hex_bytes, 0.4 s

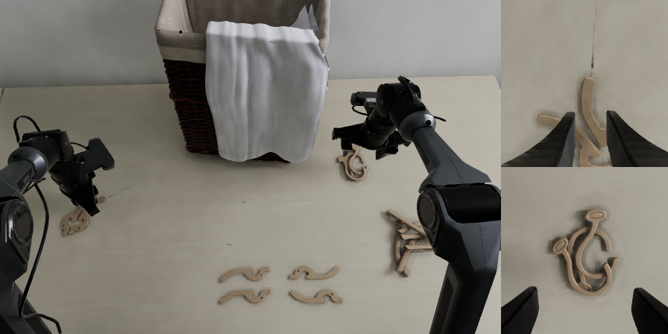R 266 769 461, -1 100 7, 100 1 -10, 70. L -360 812 362, 0 100 0, 61 -1 -80, 23. Camera 855, 1 88 48, 100 -1 0

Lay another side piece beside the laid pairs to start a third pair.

8008008008008008004C57F880D90E7F57FD7FEC60
